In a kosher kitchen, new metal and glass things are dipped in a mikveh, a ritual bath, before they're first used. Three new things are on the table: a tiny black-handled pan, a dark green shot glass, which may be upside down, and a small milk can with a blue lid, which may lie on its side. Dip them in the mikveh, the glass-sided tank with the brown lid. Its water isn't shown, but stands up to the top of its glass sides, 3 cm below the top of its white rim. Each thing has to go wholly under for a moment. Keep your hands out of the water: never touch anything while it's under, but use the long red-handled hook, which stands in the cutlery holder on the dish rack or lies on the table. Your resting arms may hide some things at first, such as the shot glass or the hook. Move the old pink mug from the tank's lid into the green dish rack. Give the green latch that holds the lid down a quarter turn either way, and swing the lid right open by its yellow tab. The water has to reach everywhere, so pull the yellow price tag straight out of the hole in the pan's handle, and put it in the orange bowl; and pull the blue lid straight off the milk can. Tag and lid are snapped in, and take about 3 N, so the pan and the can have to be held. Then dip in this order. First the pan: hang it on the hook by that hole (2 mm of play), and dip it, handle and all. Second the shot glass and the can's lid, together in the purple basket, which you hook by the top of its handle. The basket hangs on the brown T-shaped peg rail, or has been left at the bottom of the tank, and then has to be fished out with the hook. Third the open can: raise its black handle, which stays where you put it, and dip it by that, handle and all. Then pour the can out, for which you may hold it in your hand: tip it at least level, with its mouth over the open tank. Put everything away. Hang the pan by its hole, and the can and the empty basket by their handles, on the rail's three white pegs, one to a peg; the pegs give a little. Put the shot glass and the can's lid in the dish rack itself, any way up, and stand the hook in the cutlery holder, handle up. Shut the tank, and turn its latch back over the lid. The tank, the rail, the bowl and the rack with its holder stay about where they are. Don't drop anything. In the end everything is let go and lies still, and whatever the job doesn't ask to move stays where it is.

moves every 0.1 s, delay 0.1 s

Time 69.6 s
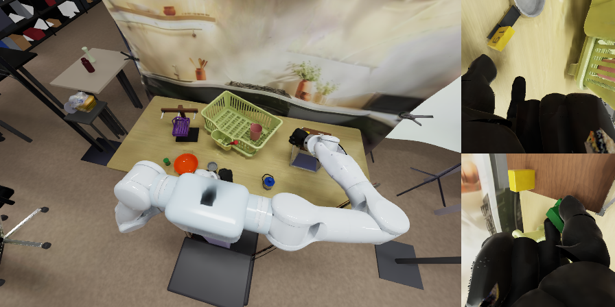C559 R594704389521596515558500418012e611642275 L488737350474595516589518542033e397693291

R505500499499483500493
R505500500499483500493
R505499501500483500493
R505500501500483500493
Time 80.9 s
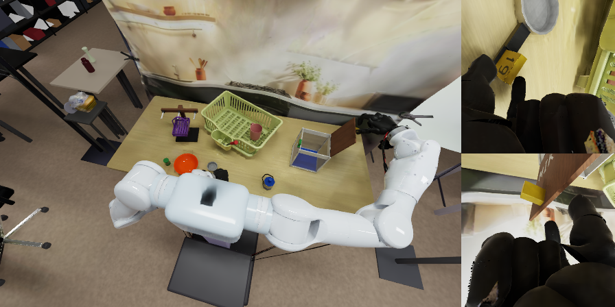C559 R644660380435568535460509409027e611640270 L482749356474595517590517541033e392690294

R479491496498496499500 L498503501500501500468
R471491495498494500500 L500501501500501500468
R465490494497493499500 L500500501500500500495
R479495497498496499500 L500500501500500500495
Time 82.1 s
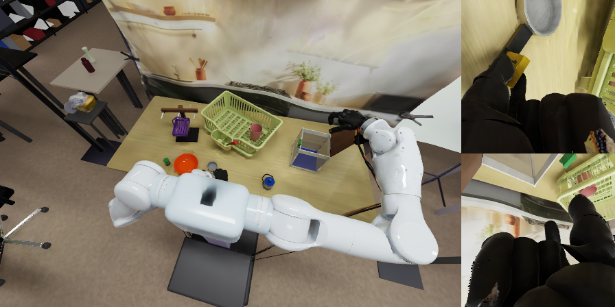C559 R611657379434573517475500403027e610630260 L482750356474595517590517540008e391690295

R471508503497498499500
R463509503496497499500
R474506502498498499500
R475504503499497499496
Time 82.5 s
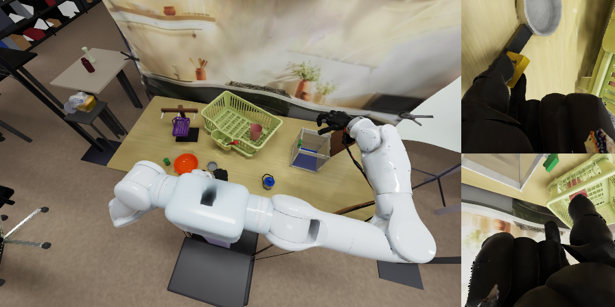C559 R599661380434574512478496403027e610632262 L482750356474595517590517540008e391690295

R470507503497497498500
R463507504497497499500
R475503503
R475504502498498499500
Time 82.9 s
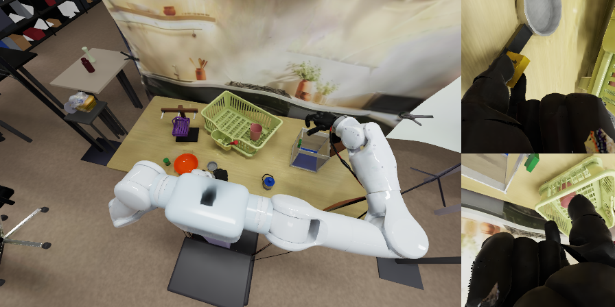C559 R587664381435576507481493402026e611636265 L482750356474595517590517540008e391690295

R470507503497498498500e499522515
R462507504497496499500e498525519
R475503503499497500500
R475503503499497500500
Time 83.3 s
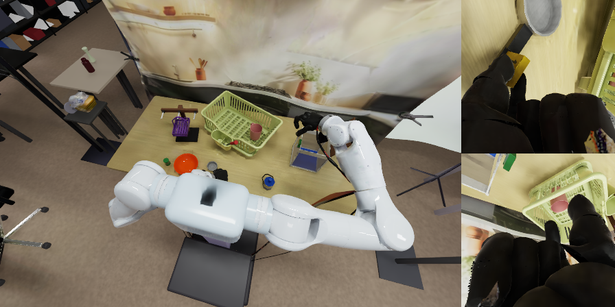C559 R577667381437577502483489402026e610642270 L482750356474595517590517540008e391690295

R470507503497498499500
R462508503497497499500
R475503503
R475504502498497499500
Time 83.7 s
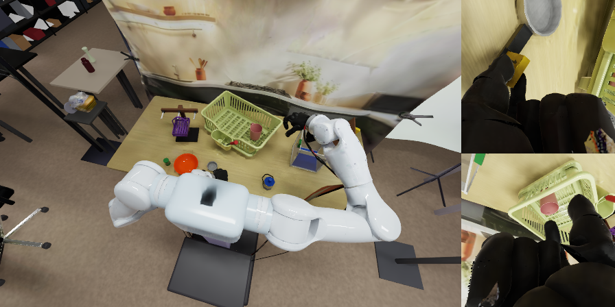C559 R566670383438578498485486402026e609648276 L482750356474595517590517540008e391690295

R470507503497498498500
R462508503497497499500
R474504502498497500500
R475504503498497500500
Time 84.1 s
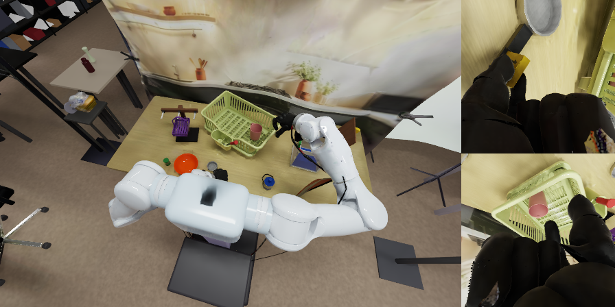C559 R554673384439579493488482402026e607653284 L482750356474595517590517540008e391690295

R470507504497498499500
R463508503497497499500
R475505502498497499500
R475505502498497499500e489510519
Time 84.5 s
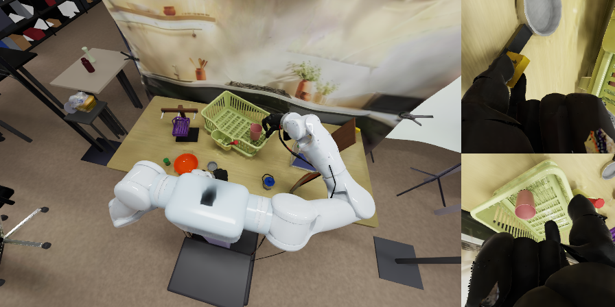C559 R543676385440579488490478403026e603657293 L482750356474595517590517540008e391690295

R470507504497498499500
R463508503497497499500
R477505503
R477505502497498499500
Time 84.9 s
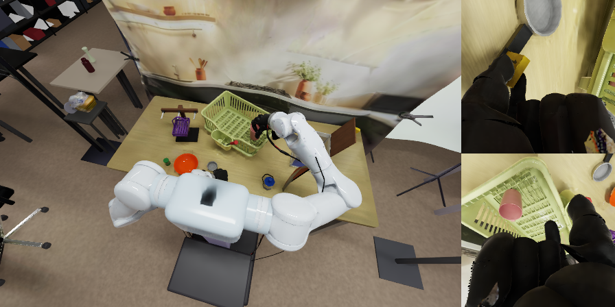C559 R531678386442580483493475403026e598661302 L482750356474595517590517540008e391690295

R471507504496498499500
R464509504497497499500
R477506502
R477506502497498499500
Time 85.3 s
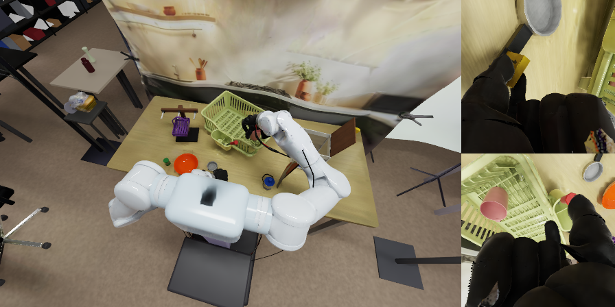C559 R518682387444580478496471404026e591662312 L482750356474595517590517540008e391690295

R471507504497498498500
R464509504497497499500
R476506502497498499500
R477506503497499499495
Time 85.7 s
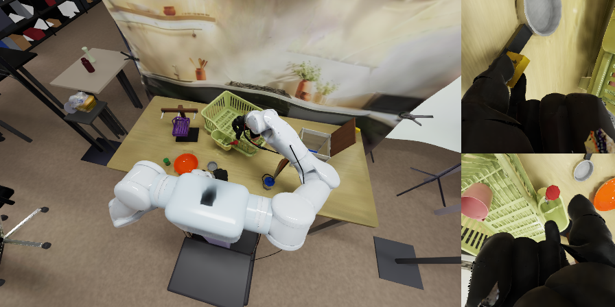C559 R508684388446580474498467405026e585663318 L482750356474595517590517540008e391690295

R471507505497499498495
R467509503497497498500
R478506502498498499500e481503512
R482505503498499499500e483503510
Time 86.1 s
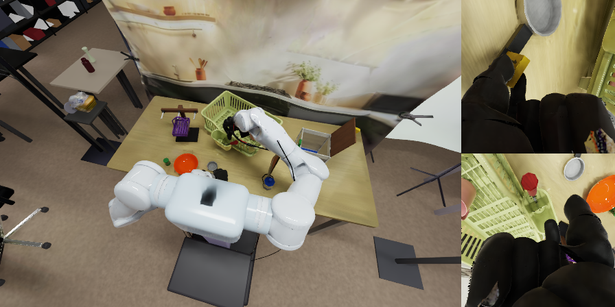C559 R497687389448580469500464407021e577663325 L482750356474595517590517540008e391690295

R481505503498499500500
R483504502498499499500
R487503502
R489502502499499499500
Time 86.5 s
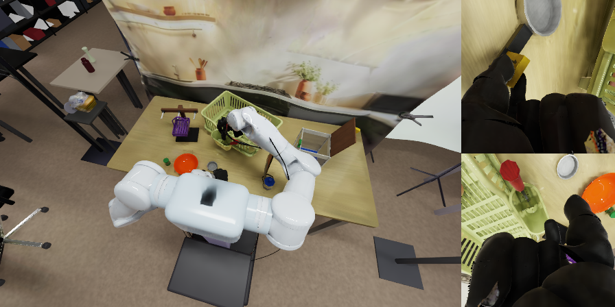C559 R490689390449580467501462408021e571664329 L482750356474595517590517540008e391690295

R492503502
R493502502
R493502501499500500500
R493501501
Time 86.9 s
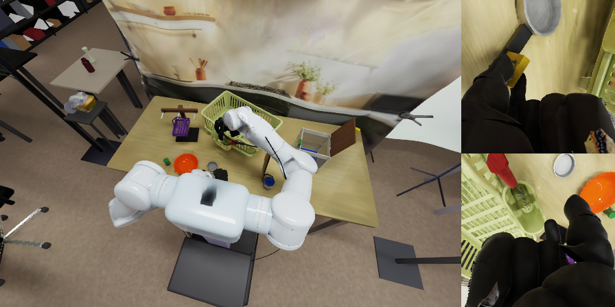C559 R486690390450579465501460408021e568663330 L482750356474595517590517540008e391690295

R493501502499500500500
R495501502
R498500501
hold
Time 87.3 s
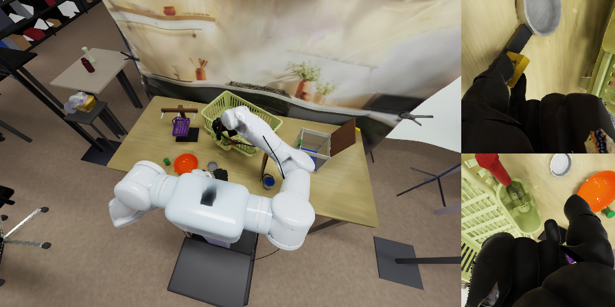C559 R484691390450579464501459409021e567663331 L482750356474595517590517540008e390689296

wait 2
L497500498500508500495
L494500497500515500495
L491500499501518501495
L492499498501518501495
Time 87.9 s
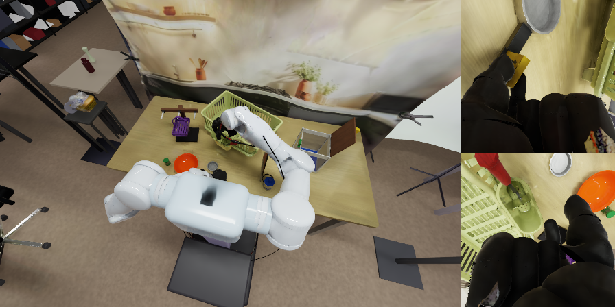C559 R484690390450579464501459409021e566663331 L480750355478595521596517523008e385685300

L492500498500518501495
L492500498500518500495
L491501500501518501495
L491501500501518501495
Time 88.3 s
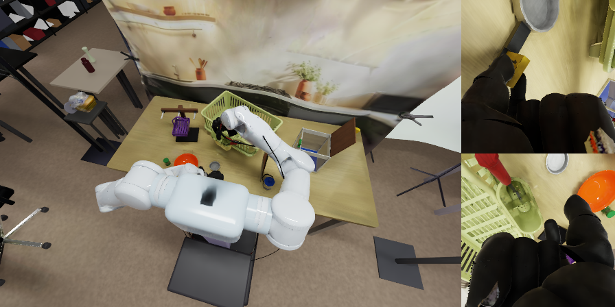C559 R484690390450579464501459409021e566663331 L478749354484595525599516500008e379679308

L492501501501518500495
L492501503501518501495
L492501503500518501495
L492500503500518501495
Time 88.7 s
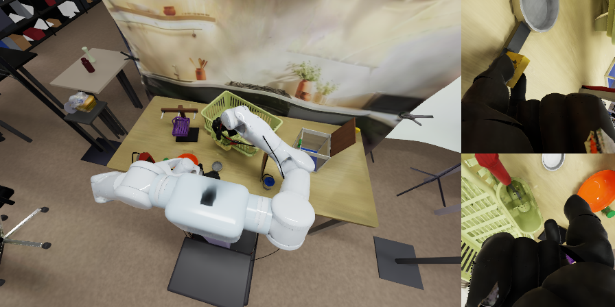C559 R484690390450579464501459409021e566663331 L475749354492595529595516474008e376673316

L491501504501517501495
L492501504501517500495
Re502495502 L493501504500518500495
Re502495502 L493501506500518501495
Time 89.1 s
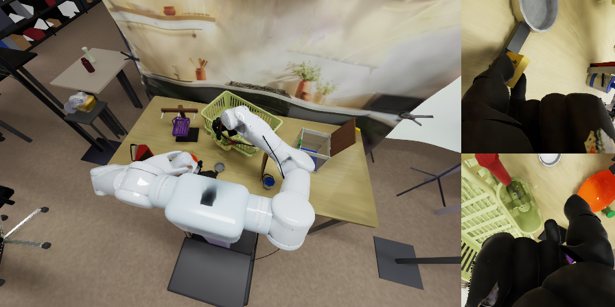C559 R484690390450579464501459409021e567664331 L472749355500595531585516449008e376670322

R502507487505500502500 L495501506501515501495
R501513473510501504500 L497501505501512500495
R499517463510501505500 L498501504500512500495
R497520463510499506495 L497501504500512500495
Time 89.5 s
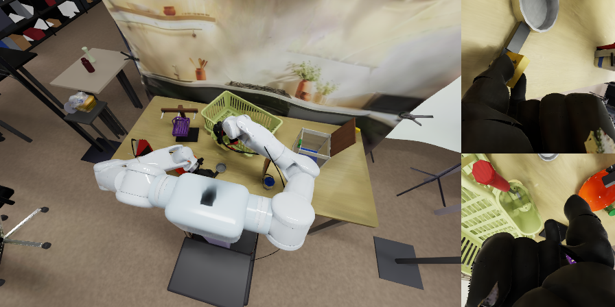C559 R485693385447580474500469405021e572667325 L470749357506595530571517432008e378670327

R499523465509498506495 L498500504500512500495
R500525466508499505500 L497501504500512500495
R500529473507498504500 L498501505500512500495
R500535477505495504500 L497501505500513500495e508494519
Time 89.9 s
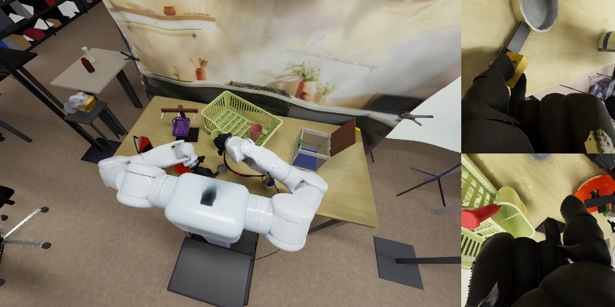C559 R485703372440579487503486401016e581677309 L469750359512595528556517419008e381670332

R502531482503496503500e509513468 L499500504500511500495e507491520
R503532487502496502495 L497501505501511501495
R502534491503495502495 L498501504500512501495
R506538493502495501500 L499501505500512500495
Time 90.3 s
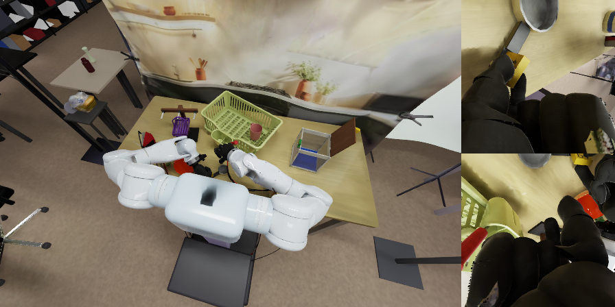C559 R485716368438578488511493401009e584681298 L468749360517595526541517410008e385668339

R505539493501495501500 L500501505500511500496e510492518
R505539495501495501500 L499501505500511500496e510489520
R505538495501494501500 L498501505501511501496
R505527496501496500500 L499501503500508501496
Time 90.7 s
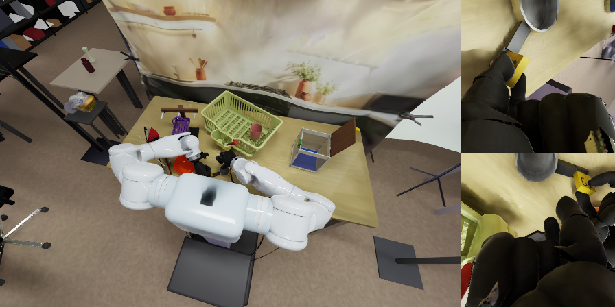C559 R487730366438577485520497402009e585682292 L468749362521595523526517405008e389666345

R505522497501498500492 L500501502500506500496
R502520498501497501492 L499501502500506500496e506490513
R503520497 L499501502500506500496e507487515
R503516498500498500500e497504495 L498501503501505501496
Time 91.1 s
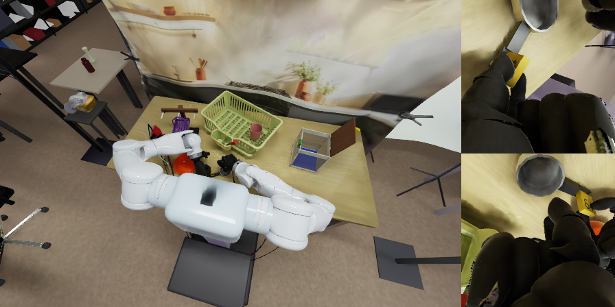C559 R488739366439578484523498403000e585683290 L468749363523595521518517403008e391665349

R500512498e497504495 L499501501500504501496
R501509500500499501500 L499501500500503500496
R500507500 L499501501500502500496e504489510
R501507499501499501500 L499501501500503501496e505486512
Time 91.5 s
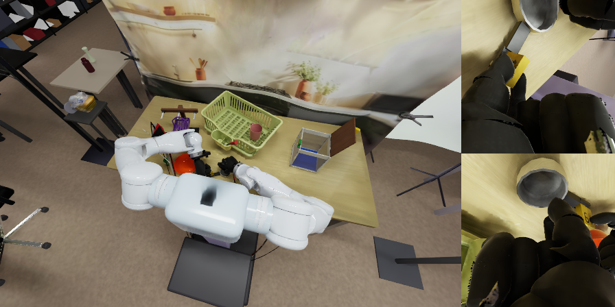C559 R489743366439578483525499403000e584684289 L469749363524595520514516402008e393663351

R500507498 L498501501501503501496
R501508498500499501500 L499501500500502500496
R500506499 Le504490508
R500503499 Le504490507
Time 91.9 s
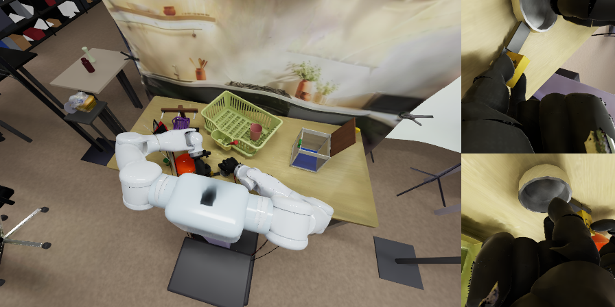C559 R489746365439577483527500404000e584685289 L469749364525595519512517402008e394660354

L497501500
hold
hold
hold
